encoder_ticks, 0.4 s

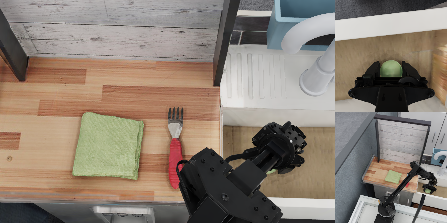R joints -38 47 5 5 36 -39, 292 -230 61, 1 0 -100, 5 100 0, 40. Camera 82 -69 904, 33 3 -94, 9 -100 0
1614,2581,2101,2103,2460,1603,40

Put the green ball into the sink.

1611,2586,2097,2102,2459,1601,48
